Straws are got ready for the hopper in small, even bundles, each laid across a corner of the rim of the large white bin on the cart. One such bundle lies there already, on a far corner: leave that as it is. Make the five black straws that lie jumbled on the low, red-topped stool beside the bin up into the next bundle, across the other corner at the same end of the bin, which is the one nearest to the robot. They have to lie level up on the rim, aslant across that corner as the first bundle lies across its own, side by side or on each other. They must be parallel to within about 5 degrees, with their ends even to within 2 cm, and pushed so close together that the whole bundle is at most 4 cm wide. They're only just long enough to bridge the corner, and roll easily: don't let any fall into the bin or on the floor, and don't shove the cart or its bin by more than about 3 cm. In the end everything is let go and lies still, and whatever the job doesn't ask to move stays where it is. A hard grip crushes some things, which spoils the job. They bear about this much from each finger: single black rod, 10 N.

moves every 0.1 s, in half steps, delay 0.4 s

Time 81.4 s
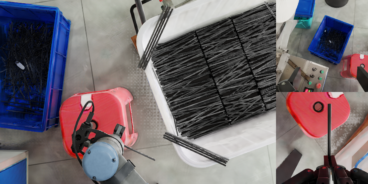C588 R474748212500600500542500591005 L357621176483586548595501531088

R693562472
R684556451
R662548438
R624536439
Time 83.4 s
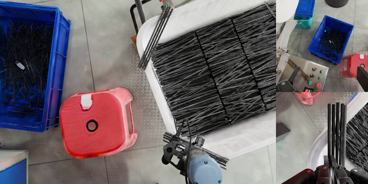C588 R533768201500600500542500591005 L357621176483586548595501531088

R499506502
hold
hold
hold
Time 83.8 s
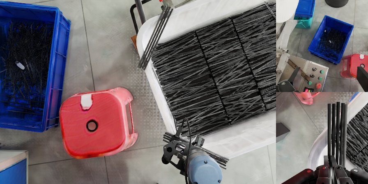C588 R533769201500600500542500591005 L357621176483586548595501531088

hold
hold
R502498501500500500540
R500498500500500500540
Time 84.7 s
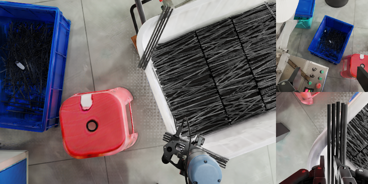C588 R533769201500600500542500591023 L357621176483586548595501531088

hold
hold
hold
hold
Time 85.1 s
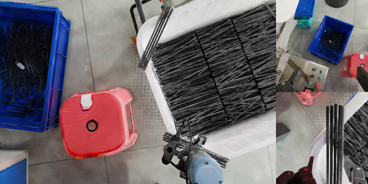C588 R533765202500600500542500591050 L357621176483586548595501531088

R502494501
R506482506
R509464512
R515446518
R520428518
R526414515
R527406509
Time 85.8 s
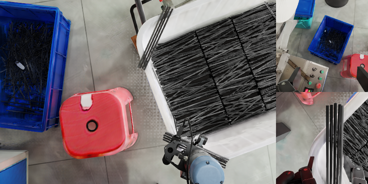C588 R534763202500600500542500591050 L357621176483586548595501531088

R528402500
R526402492
R523408483
R520420481
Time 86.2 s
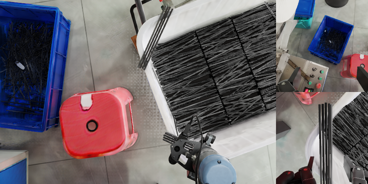C588 R538750204500600500542500591050 L357621176483586548595501531088

R515438481
R510460487
R506484494
R502496501
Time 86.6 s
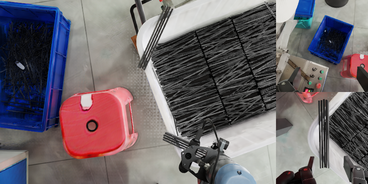C588 R542733202500600500542500591050 L357621176483586548595501531088

hold
hold
hold
hold
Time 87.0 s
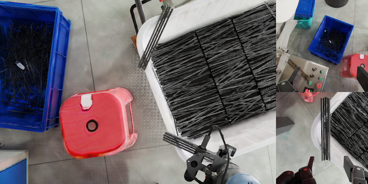C588 R544726200500600500542500591050 L357621176483586548595501531088

hold
hold
hold
hold
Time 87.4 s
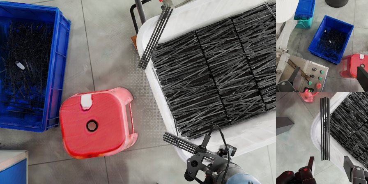C588 R544726200500600500542500591050 L357621176483586548595501531088

hold
hold
hold
hold
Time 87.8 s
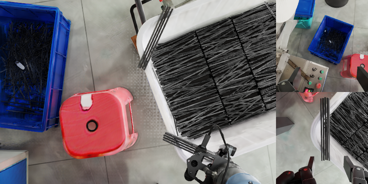C588 R544726200500600500542500591050 L357621176483586548595501531088

hold
hold
hold
hold
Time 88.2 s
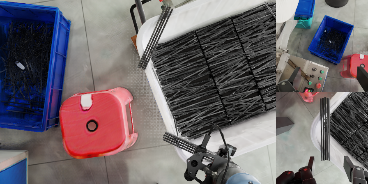C588 R544726201500600500542500591050 L357621176483586548595501531088

done
